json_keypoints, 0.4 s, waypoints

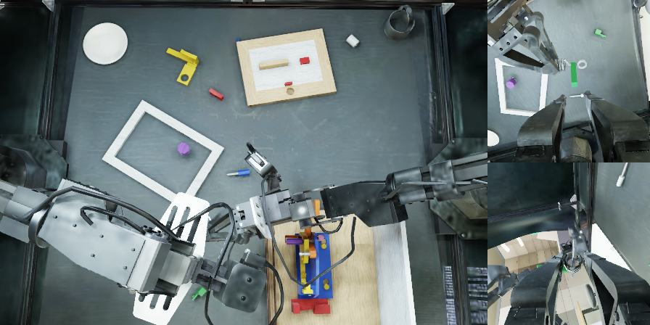R -105 70 178, -21 95 -22, -7 -24 -97, 20. L -130 92 260, 0 -2 -100, -95 31 -1, 19. Camera -122 3 857, 20 0 -98, 1 -100 0
{"right": {"points": [-80.0, -44.5, 204.4, -103.3, 74.7, 197.2, -106.1, 65.1, 158.4]}, "left": {"points": [-130.1, 94.8, 379.5, -148.1, 98.5, 259.3, -111.4, 86.5, 259.7]}}

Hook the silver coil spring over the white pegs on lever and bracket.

{"right": {"points": [-80.6, -42.9, 205.0, -103.9, 75.8, 196.3, -106.3, 67.8, 162.7]}, "left": {"points": [-131.8, 91.8, 383.1, -149.0, 98.4, 263.0, -113.8, 87.1, 263.1]}}
